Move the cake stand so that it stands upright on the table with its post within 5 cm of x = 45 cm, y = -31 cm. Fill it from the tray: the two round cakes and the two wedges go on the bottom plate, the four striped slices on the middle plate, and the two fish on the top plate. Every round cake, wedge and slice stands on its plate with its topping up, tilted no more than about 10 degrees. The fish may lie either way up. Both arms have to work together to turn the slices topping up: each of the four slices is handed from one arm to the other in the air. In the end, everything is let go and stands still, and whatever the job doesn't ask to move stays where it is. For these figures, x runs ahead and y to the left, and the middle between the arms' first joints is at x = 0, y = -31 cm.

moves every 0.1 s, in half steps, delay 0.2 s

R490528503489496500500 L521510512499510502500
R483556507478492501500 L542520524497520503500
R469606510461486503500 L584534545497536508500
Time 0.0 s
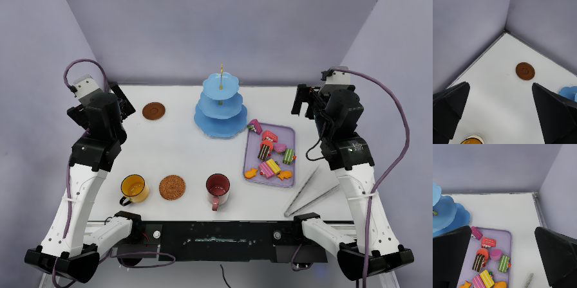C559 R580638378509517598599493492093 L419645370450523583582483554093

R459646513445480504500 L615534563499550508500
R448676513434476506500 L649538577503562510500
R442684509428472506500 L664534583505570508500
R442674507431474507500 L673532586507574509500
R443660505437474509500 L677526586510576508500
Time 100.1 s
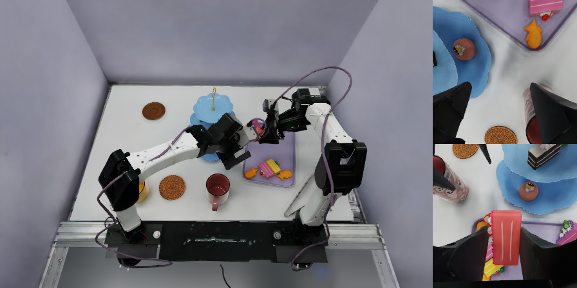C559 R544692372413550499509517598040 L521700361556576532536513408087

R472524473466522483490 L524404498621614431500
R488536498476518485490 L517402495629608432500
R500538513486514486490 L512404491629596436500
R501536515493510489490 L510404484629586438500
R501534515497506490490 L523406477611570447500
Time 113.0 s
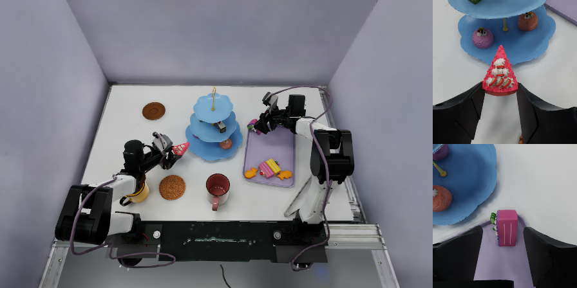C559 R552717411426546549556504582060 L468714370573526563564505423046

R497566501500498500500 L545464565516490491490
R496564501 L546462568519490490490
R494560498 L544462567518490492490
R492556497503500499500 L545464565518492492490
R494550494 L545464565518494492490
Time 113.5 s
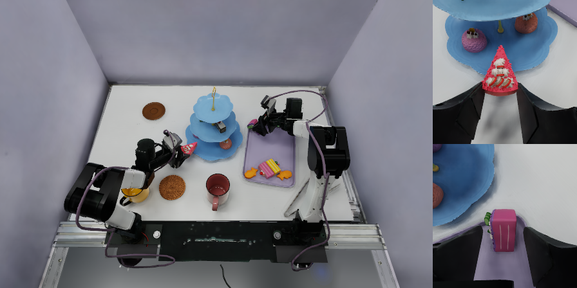C559 R551724413425545548555504583060 L476719375573527563565502424046

R494544494 L546464566515494493490
R495536492 L545468563515494493490
R495532490 L548468562515496493490
R494532487 L545474559515496493490
R494532487 L542478555515496495490
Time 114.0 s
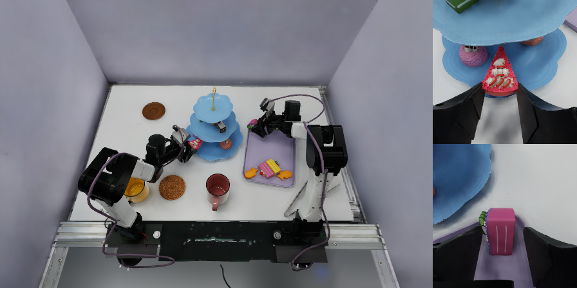C559 R551728414425544549555502583060 L483720382572526564566502425046

R494532487 L534480553515496493490
R496530488494502498500 L527480548515494493490
R500520494 L522482544515494493490
R503506499 L519484541515494493490
R505500504 L521480537515496493490
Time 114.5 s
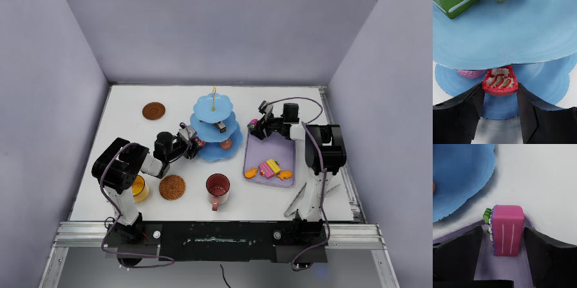C559 R550731412424544548554503584060 L488725388571526565567502426046

R503500503 L519478537515498493490
L517476530513498494490
L516478527510498495490
L512484515508498496490
L508492507503498499490
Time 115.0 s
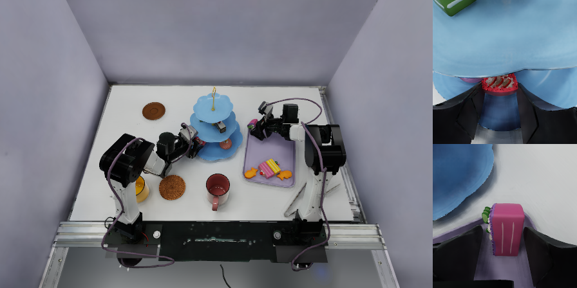C559 R550732413425545549555502583060 L489727391571524567568503427046

L509492505
L509492505
L509492505
L509492505
L509492505
L507492505
L507492505
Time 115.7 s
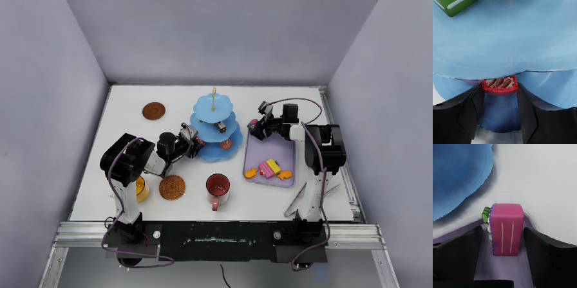C559 R550732413425545549556502583060 L489727391570524567568503427046

L504492506
L504494506
L502494505
L502494505
L501496504
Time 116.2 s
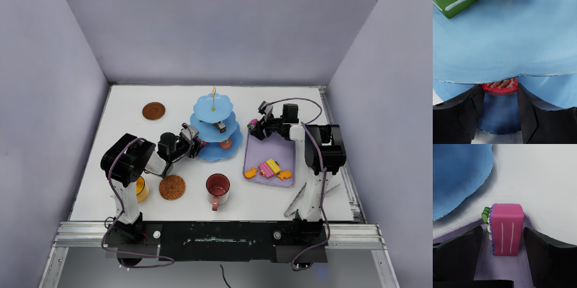C559 R550732413425545549556502583060 L489727391570524567569503428046

L501496503
hold
hold
hold
R501500498500500500460 L500500500500500500515
R500500500500500500460 L500500500500500500515
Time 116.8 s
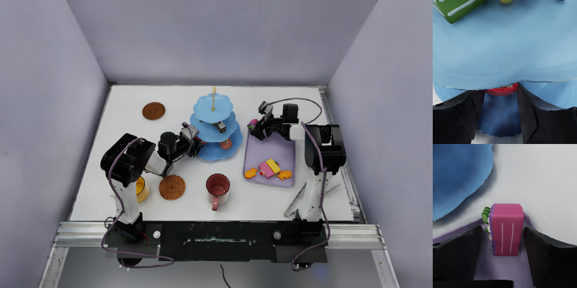C559 R550732413425545549556502583060 L490726392570523568569504428046

R501500498499498502460 L500500500500500500515
R501498498499498502460
R499498497499498502460
R499498497499498502460
hold
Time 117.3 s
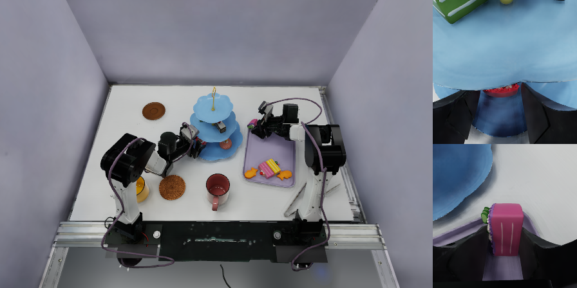C559 R551732413425545549556502583040 L490726392570523568569504428060

L498496499
L498492499503500499500
R502468501502498501490 L496490494500500500500
R503440503504500501490 L494490487497502501500
R511412506508500501490 L491482484
R517384511513500500490 L488472481
R522366510518500498490 L485466477
R521360506518498498490 L482472474
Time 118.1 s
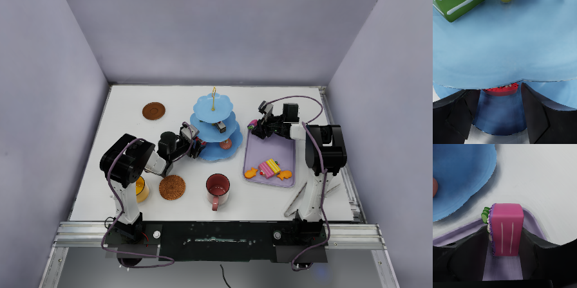C559 R550730411425547546556507583040 L490726392570524567569503427060

R498380465508492495490 L475486470
R472400430498484493490 L472494466495502502500
R457432378482480485490 L467498461495504502500
R447456340471478481490 L464496457
R441466315466476477490 L459492453
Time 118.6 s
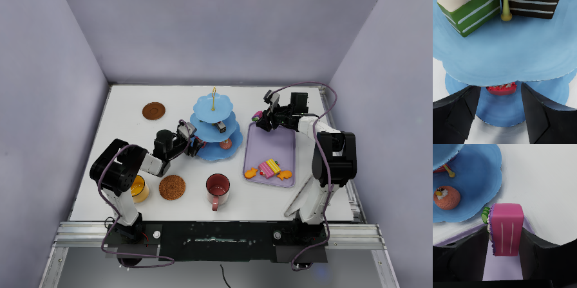C559 R552711407425548545555506584040 L488719390570522568569504427060

R447474304460476475490 L459490449
R453478302456476475490 L457486444501504504500
R454478305453478477490 L454486439501504504500
R452466310457478478490 L467470437509514510509
R450452316461478479490 L485456437517522512509
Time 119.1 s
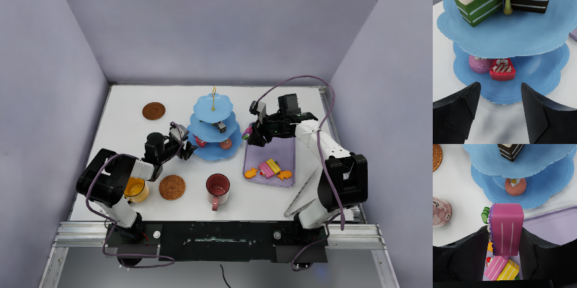C559 R538701375424562520540520589040 L481715384570522568569503428060

R454456326463480480490 L520426428539542523507
R460460339463484480490 L548410415555558531500
R475474380470490483490 L567420386570572540500
R484484415478496486490 L580432367581582546500
R495488462490500492490 L583452353589586549500
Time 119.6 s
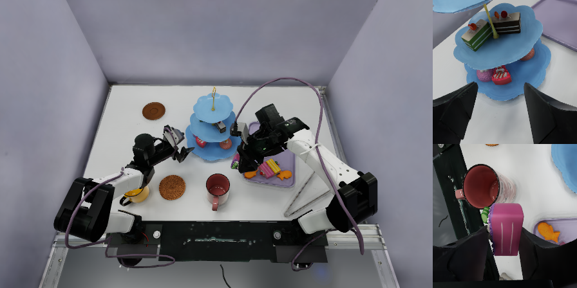C559 R526694340431571489526540588040 L481699374579513560556525421069

R498490487 L581466346594586551500
R501488503 L580480355591582548500
R500488506508502501490 L578486367588576545500
R499488508508502501490 L570498400569560538500
R499488508510502502490 L563512427555544531500
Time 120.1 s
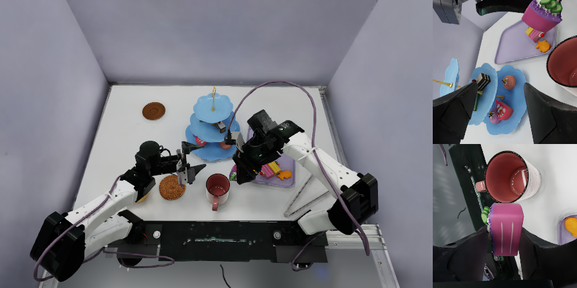C559 R525694332435573480528548584040 L499685347597513520503575434069

R497488508510500502490 L545522463532524522500
R498492506508500503490 L532530488518508515500
R496496505 L514524503509500510500
R496500505 L505514508507498505500
R496502505 L500504506508498503500
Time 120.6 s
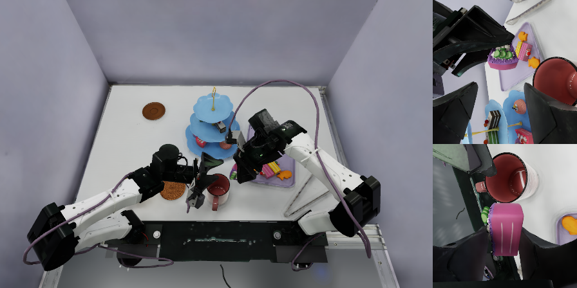C559 R525692332435574482528545585040 L510685334597524499478588458069

R497502503 L501502504506498502500
R497502503
hold
hold
hold
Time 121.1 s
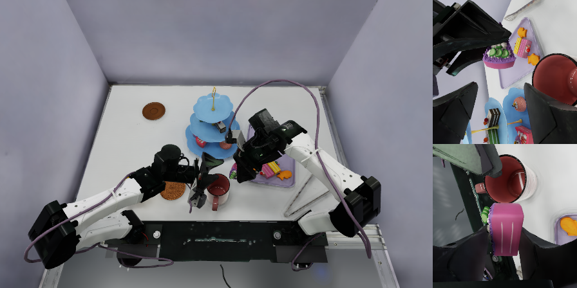C559 R525692333434574483528544585040 L511686335597525501477589460069

hold
hold
hold
L504500499500502500518
L506500500498502499518
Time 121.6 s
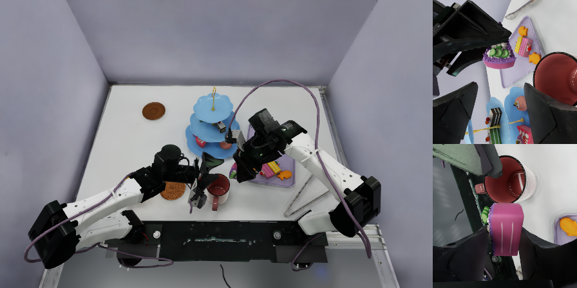C559 R525692333434573484528544585040 L511686335597525502477589461069

L515500501498502499514
L520500503
L528498504
L532494505
L534492506500500494500
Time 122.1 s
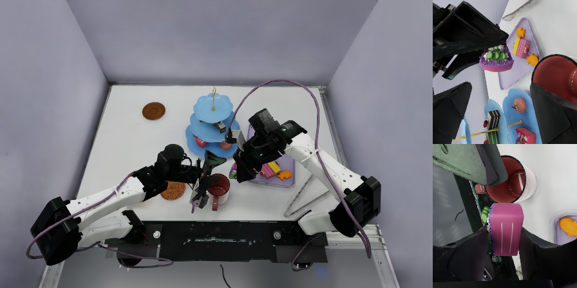C559 R525692333434573484528544585040 L513688335596527500475588460087

L534492506500498494500
L531490507498498493500
L530490506498496493500
L523488506498496493500
L519486507500496494500
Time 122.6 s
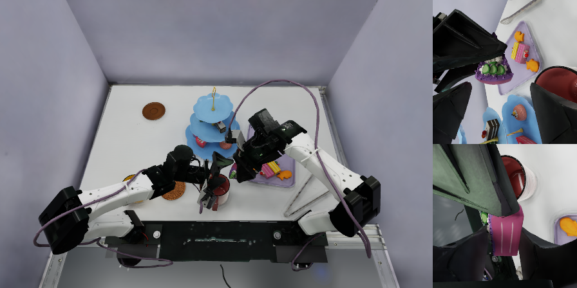C559 R525692333434574483528544585040 L518690335596528498473588461087

L512486507500496494500
L508484507500496494500
L504486506498498493500
L502488505498498493500
L503488503498498495500
